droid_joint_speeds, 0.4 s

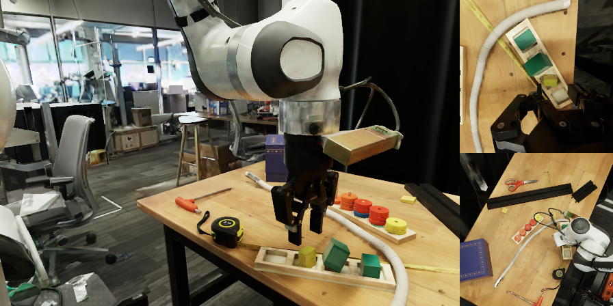R joints 21 1 -24 -149 1 151 -94, 438 -24 67, 0 -1 -100, -100 0 0, 48. Camera 67 -297 316, 61 76 -24, 77 -63 -4

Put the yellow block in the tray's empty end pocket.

[0.00, 0.11, 0.02, 0.00, 0.11, 0.09, -0.08, 0.43]
